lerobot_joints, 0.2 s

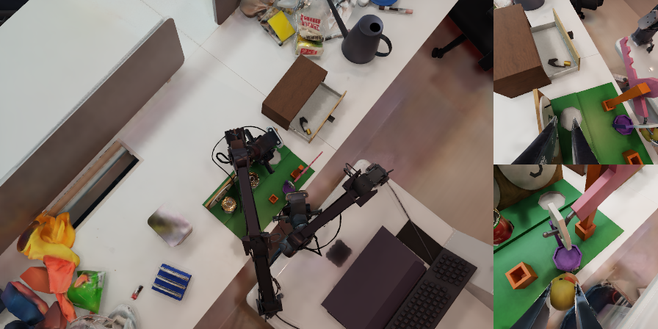R joints 81 123 89 -84 41 132, 168 -24 55, 56 -47 -68, -65 -76 -1, 25. L joints -37 133 132 -69 43 64, 339 -102 173, -24 -70 -67, -95 32 0, 16. Camera 152 249 1498, 16 -18 -97, -76 -65 0
{"right_j1.pos": 80.6, "right_j2.pos": 123.2, "right_j3.pos": 88.7, "right_j4.pos": -83.6, "right_j5.pos": 41.4, "right_j6.pos": 132.0, "right_grip.pos": 29, "left_j1.pos": -37.3, "left_j2.pos": 132.6, "left_j3.pos": 132.1, "left_j4.pos": -69.0, "left_j5.pos": 43.3, "left_j6.pos": 64.0, "left_grip.pos": 18}

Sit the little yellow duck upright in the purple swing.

{"right_j1.pos": 80.4, "right_j2.pos": 123.0, "right_j3.pos": 88.4, "right_j4.pos": -83.5, "right_j5.pos": 41.6, "right_j6.pos": 131.7, "right_grip.pos": 0, "left_j1.pos": -37.3, "left_j2.pos": 132.6, "left_j3.pos": 132.1, "left_j4.pos": -69.0, "left_j5.pos": 43.3, "left_j6.pos": 64.0, "left_grip.pos": 19}
